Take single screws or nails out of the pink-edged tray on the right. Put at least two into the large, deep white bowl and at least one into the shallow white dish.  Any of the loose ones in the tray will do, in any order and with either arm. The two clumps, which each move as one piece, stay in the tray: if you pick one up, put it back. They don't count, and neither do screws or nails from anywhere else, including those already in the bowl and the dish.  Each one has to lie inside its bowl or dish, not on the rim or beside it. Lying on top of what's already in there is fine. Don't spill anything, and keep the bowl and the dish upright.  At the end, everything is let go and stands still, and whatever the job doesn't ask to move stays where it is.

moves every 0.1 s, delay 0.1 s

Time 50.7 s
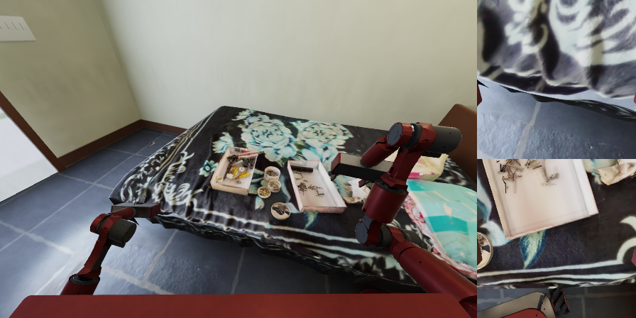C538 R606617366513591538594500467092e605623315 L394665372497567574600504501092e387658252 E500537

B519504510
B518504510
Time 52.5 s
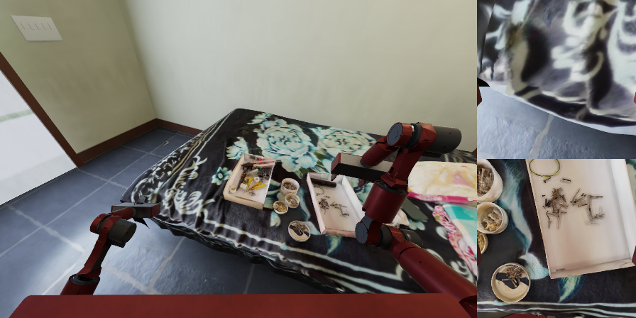C537 R606616366514591538594500466092e604623315 L394665374498567574600504500092e385658254 E500537

B519504510
B519504510
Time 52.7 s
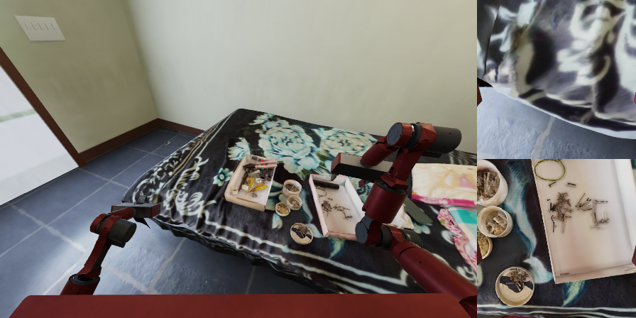C537 R605617368514591538594500467092e604623317 L393665374497567574600504501092e386659254 E500537

B519504510
B514503507
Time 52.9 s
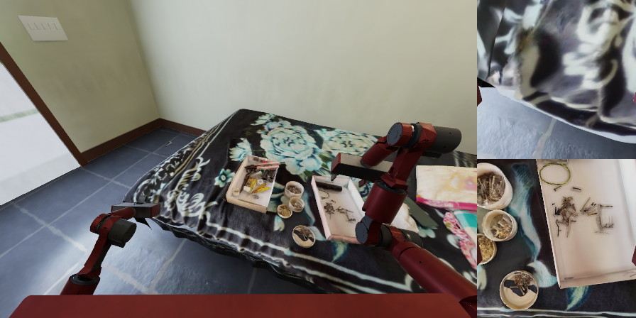C538 R606618367514591538594500466092e604625316 L394667375498567574600504500092e386660255 E500537

B509502504
hold
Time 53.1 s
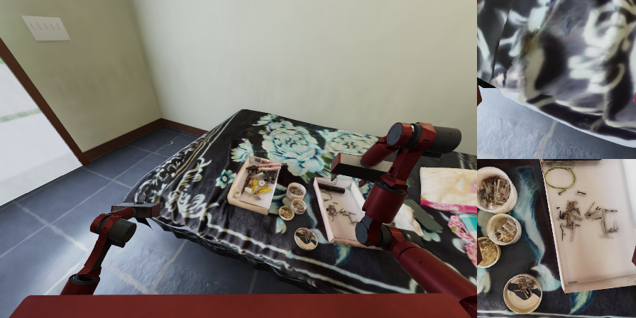C538 R605617366514591538594500466092e603624315 L393666375498567574600504500092e384659255 E500537

hold
hold
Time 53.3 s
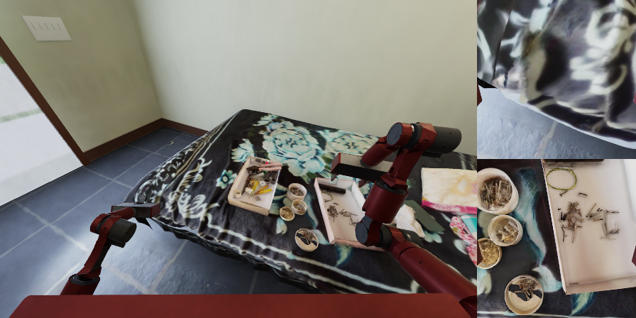C538 R605617366514591538594500466092e603624315 L393666375498567574600504499092e384659254 E500537

hold
R501505499497501501484
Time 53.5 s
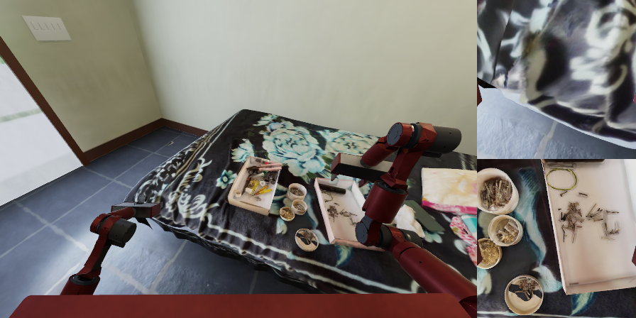C538 R605617366514591538594500466092e603624315 L393666375498567574600504499092e384659254 E500537

R503510499495502502484
R505522498491504503479
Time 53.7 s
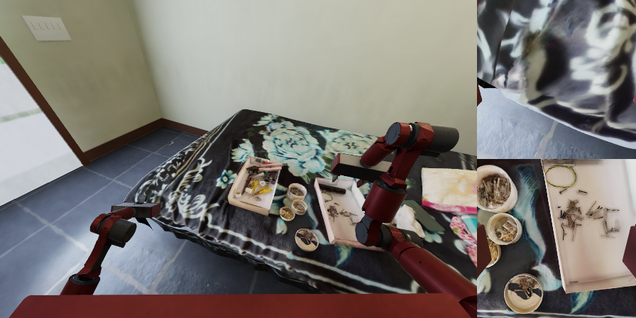C538 R605619366513593534594500465078e603624314 L393666375498567574600504499092e384659254 E500537

R507532497486506504481
R510544497485506505478
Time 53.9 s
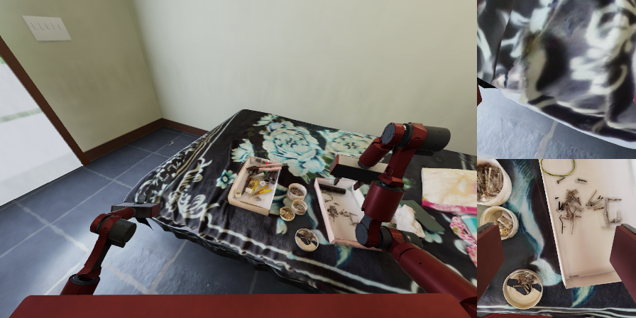C538 R607626365512596524592499461061e603625313 L393666375498567574600504499092e384659254 E500537

R512553497486506505482
R513557496486505505465
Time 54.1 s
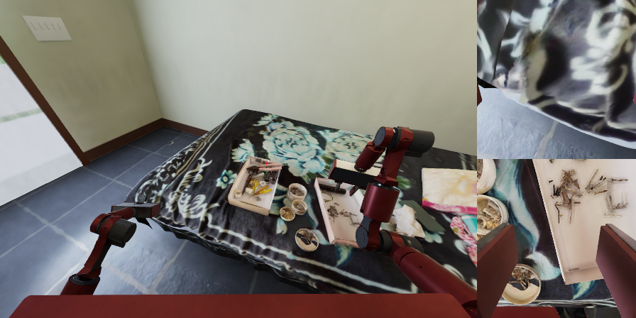C538 R609638365509599513590498457045e604628311 L393666375498567574600504499092e384659254 E500537

R513558495486505505468
R510555496490504503492e496515485
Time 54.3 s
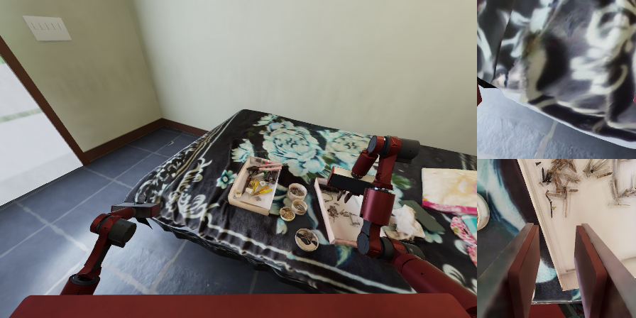C538 R612650364505600502588496454015e604632307 L393666375498567574600504499092e384659254 E500537

R508550498495502501500e495516483
R504543498
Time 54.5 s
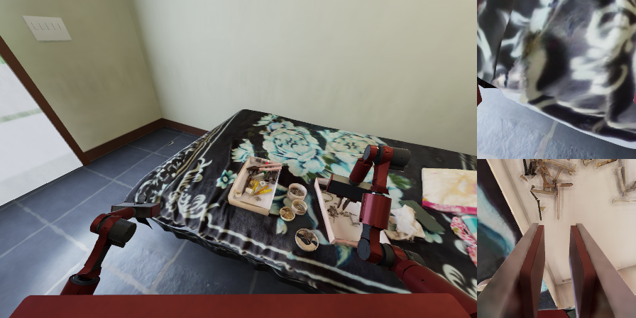C538 R615661363505600498588495452014e604635304 L393666375498567574600504499092e384659254 E500537

R502537498
R500525499
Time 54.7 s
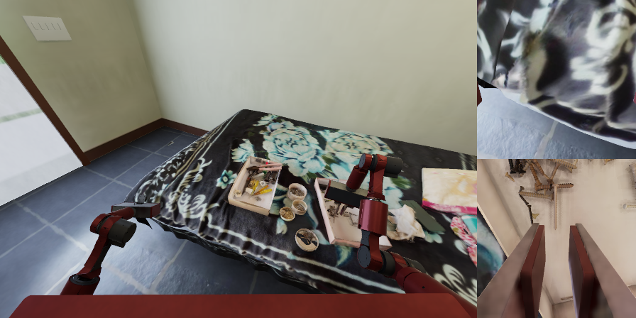C538 R616669363505600498587495452014e603638300 L393666375498567574600504499092e384659254 E500537

R500515499
R500507500
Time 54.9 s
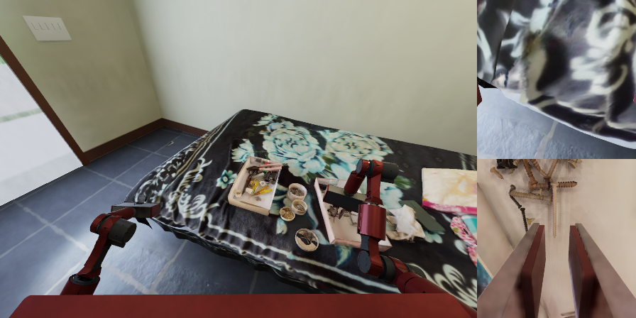C538 R616673363505600497588495452014e603639299 L393666375498567574600504499092e384659254 E500537

hold
hold
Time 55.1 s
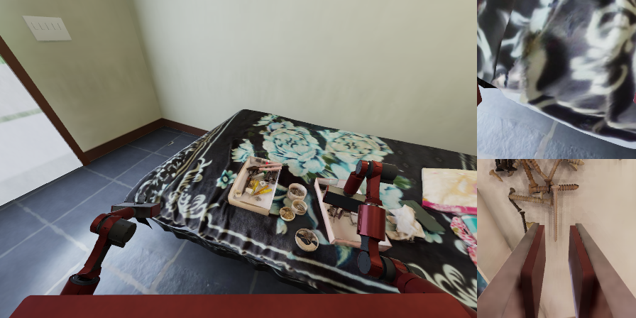C538 R616673363505600497588495452014e603639299 L393666375498567574600504499092e384659254 E500537

hold
R500503499
R500506499
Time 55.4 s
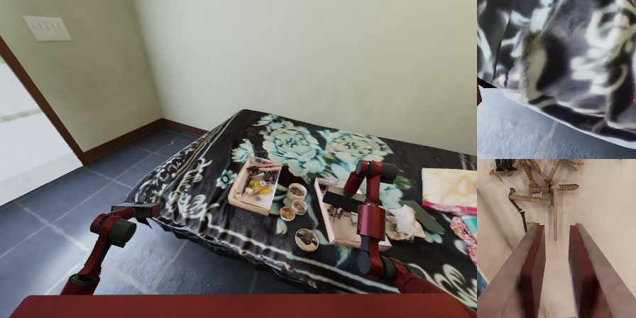C538 R616674363505600497588495452014e603640298 L393666375498567574600504499092e384659254 E500537

R500510498
R500514497
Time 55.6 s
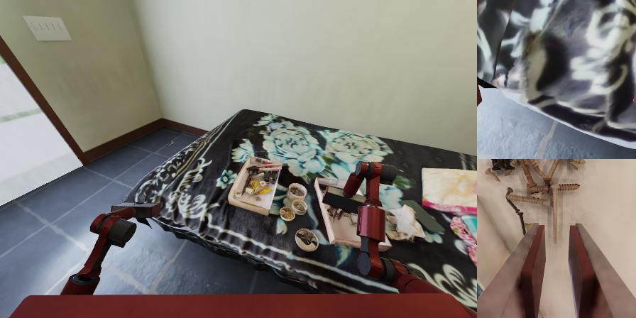C538 R616676363505600497588495452014e603640297 L393666375498567574600504499092e384659254 E500537

R500513498
R500511499
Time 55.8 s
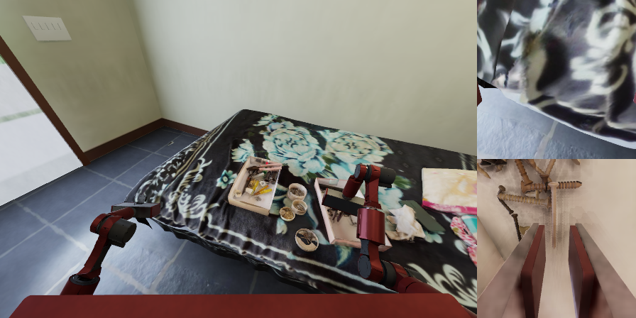C538 R616678362505600497588495452014e602641296 L393666375498567574600504499092e384659254 E500537

R500508499
R500506499
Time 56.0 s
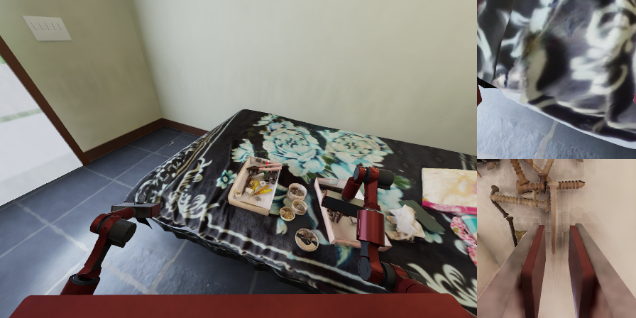C538 R616680362505600497588495452014e602642295 L393666375498567574600504499092e384659254 E500537

R500503500499500500487
R500501500499500500487
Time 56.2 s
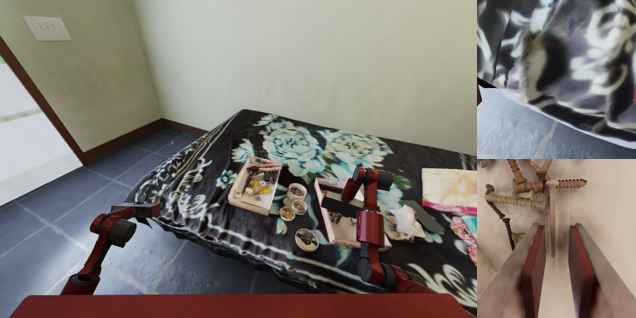C538 R616681362505600497588494452002e602642295 L393666375498567574600504499092e384659254 E500537

hold
hold
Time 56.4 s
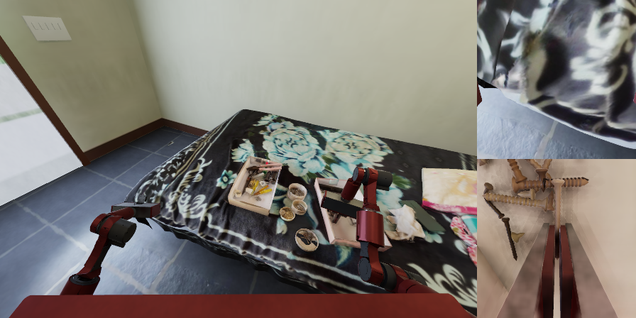C538 R616681362504600496588494452002e602642295 L393666375498567574600504499092e384659254 E500537

hold
R500496500
R500491500
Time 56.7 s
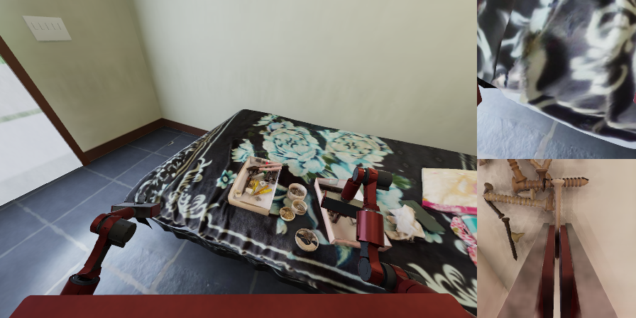C538 R615681361504600496588494452002e602642295 L393666375498567574600504499092e384659254 E500537

R500481500
R500471501
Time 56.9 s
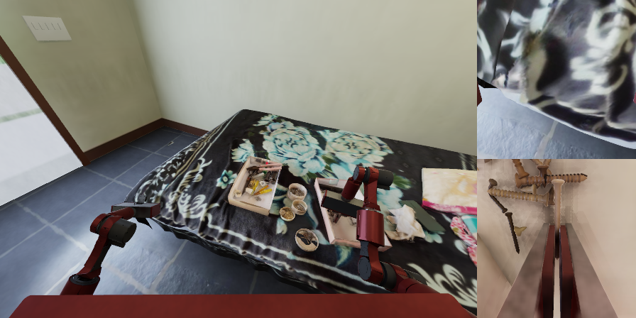C538 R615676362504600496588495452002e602640297 L393666375498567574600504499092e384659254 E500537

R500468501
R501469501
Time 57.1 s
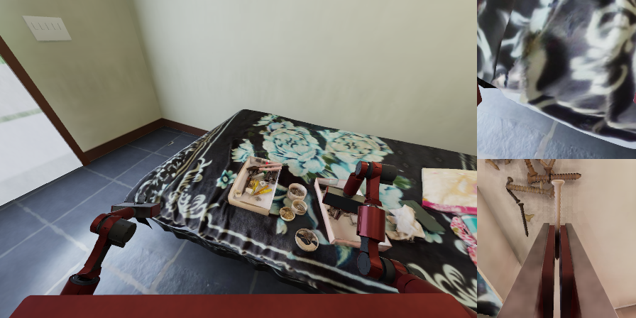C538 R615670362504600496588495452002e603639299 L393666375498567574600504499092e384659254 E500537

R501478501
R500487500
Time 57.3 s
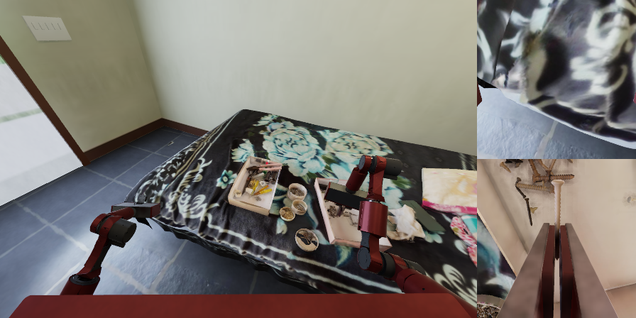C538 R615665362504600496588495452002e603637302 L393666375498567574600504499092e384659254 E500537

R500494500
hold
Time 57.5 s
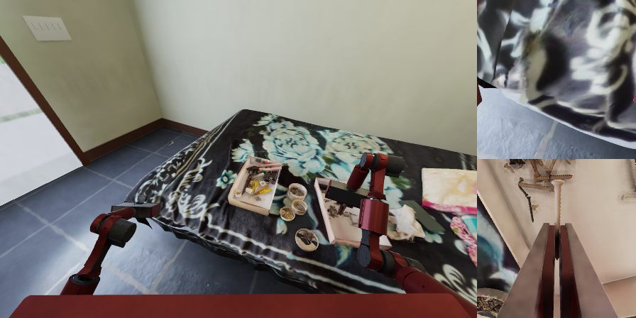C538 R615664362504600496588495452002e603636302 L393666375498567574600504499092e384659254 E500537

hold
hold
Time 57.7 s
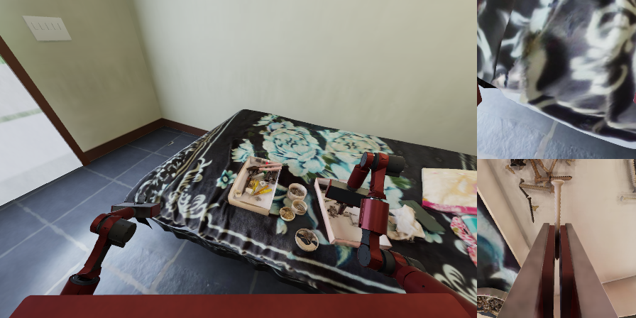C538 R615664362504600496588495452002e603636302 L393666375498567574600504499092e384659254 E500537

R496500504501499500499
R492499509502498500499
R482497520503496501499
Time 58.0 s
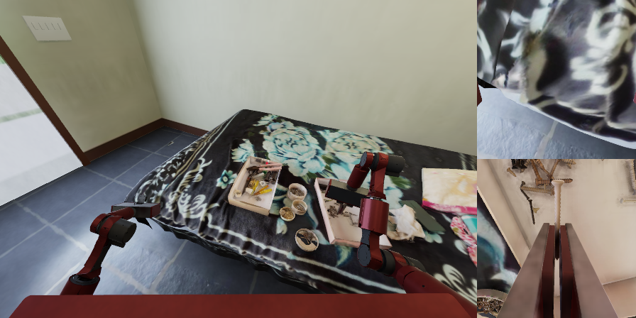C538 R614663364504600498588495453002e602635303 L393666375498567574600504499092e384659254 E500537

R473496529504495501499
R465496538505494501499
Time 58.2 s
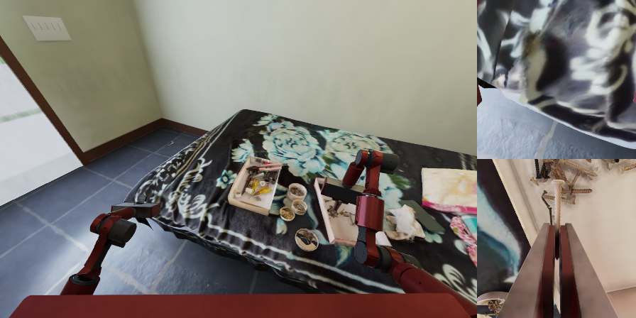C538 R608663370504600501590497456002e599633306 L393666375498567574600504499092e384659254 E500537

R458496545505494502499
R456500547505494502499
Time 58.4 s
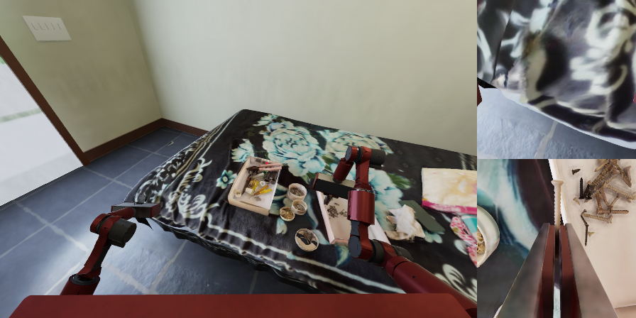C538 R599662380502600505592500460002e594629309 L393666375498567574600504499092e384659254 E500537

R456504547506494501499
R462507539505494501499
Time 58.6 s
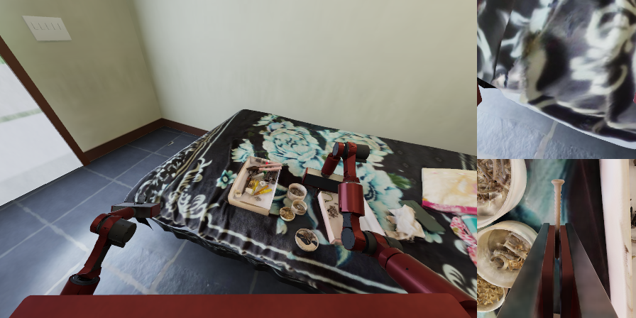C538 R590663390501600509593503465002e589625313 L393666375498567574600504499092e384659254 E500537

R469508532505494502499
R480507521504496501499
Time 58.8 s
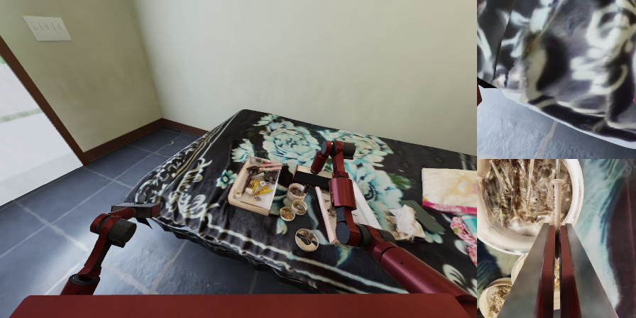C538 R582666398499599514595505470002e586622315 L393666375498567574600504500092e384659254 E500537

R488505512502497500499
R494502506
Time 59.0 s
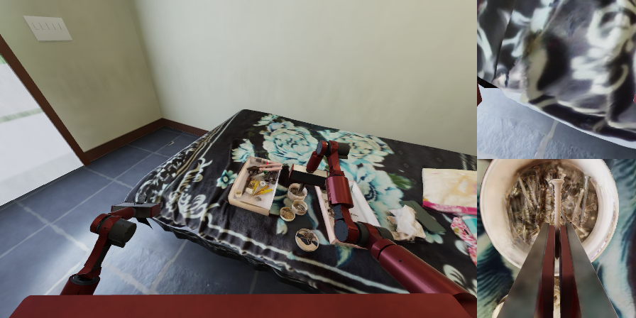C538 R581667400499599515596505471002e585621316 L393666375498567574600504499092e384659254 E500537

R499500501
hold
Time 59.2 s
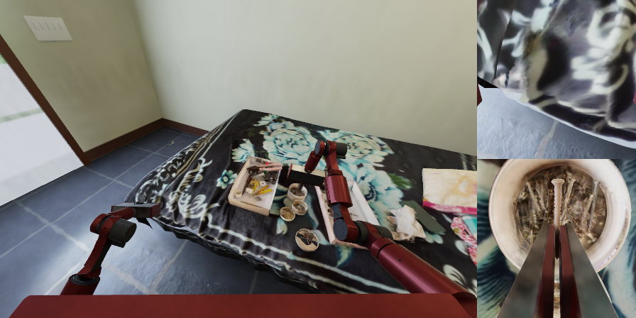C538 R580667400499599515596506471002e585621316 L393666375498567574600504499092e384659254 E500537

hold
R500504500
R500508500
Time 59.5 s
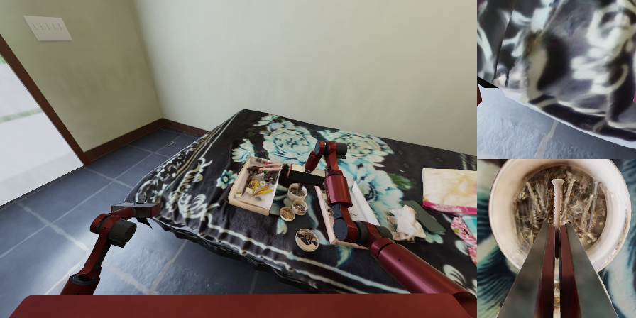C538 R580667401499599515596506471002e585621316 L393666375498567574600504499092e384659254 E500537

R500514501
R499520501
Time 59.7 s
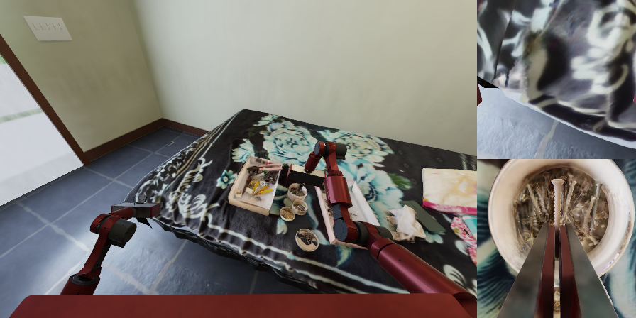C538 R580669401499599515596506472002e585621315 L393666375498567574600504499092e384659254 E500537

R499517500
R499511500
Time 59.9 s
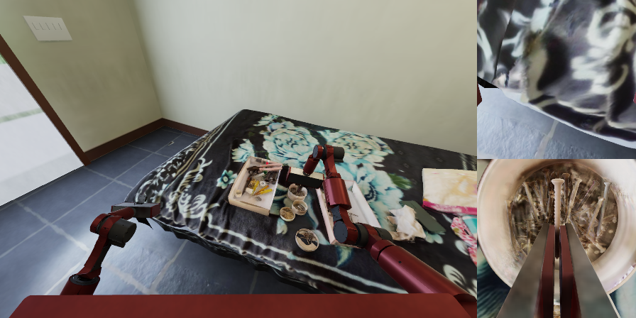C538 R580673401499599515596506472002e585622315 L393666375498567574600504499092e384659254 E500537

R500505500500501500514
R500501500500501500511
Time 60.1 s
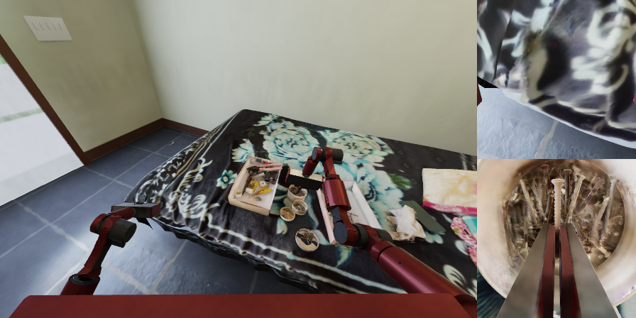C538 R580675401499599515596506471012e585623314 L393666375498567574600504499092e384659254 E500537

hold
hold
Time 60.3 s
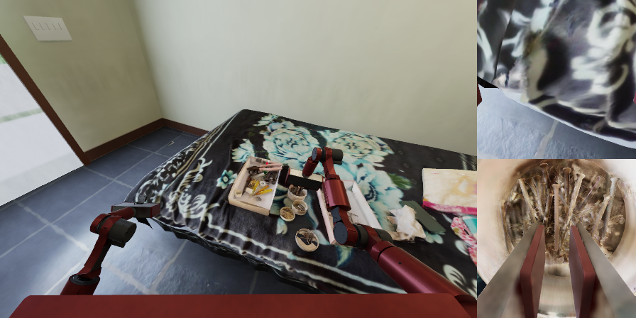C538 R580675401499599515596506471014e585623314 L393666375498567574600504499092e384659254 E500537

hold
hold
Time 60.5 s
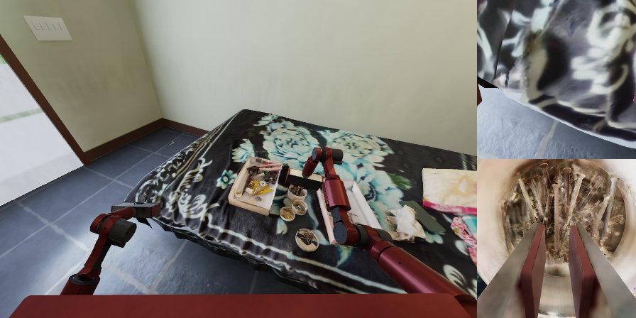C538 R580675401499599515596506471014e585623314 L393666375498567574600504499092e384659254 E500537

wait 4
R500495500
R500490500
R503480498
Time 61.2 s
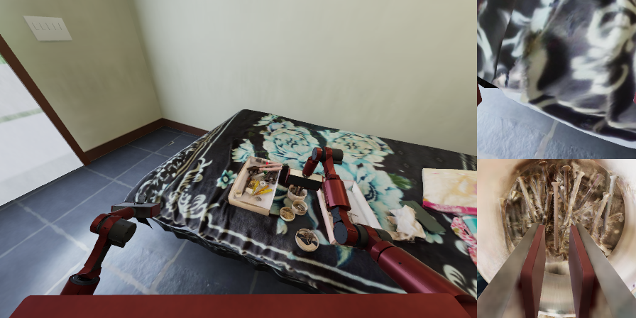C538 R580673401499599515596506471014e585622315 L393666375498567574600504499092e384659254 E500537

R506471496
R515476490499499500500
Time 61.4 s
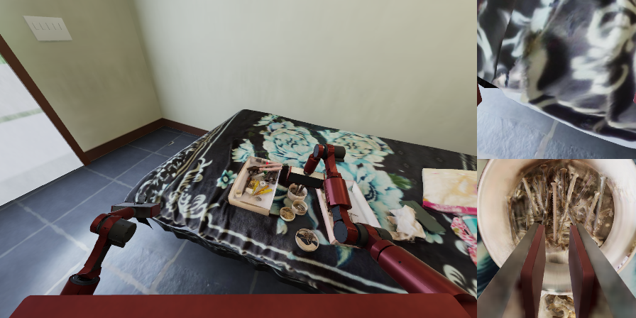C538 R580667400498599515596506471014e586622315 L393666375498567574600504499092e384659254 E500537

R523483484
R535491476497497499500
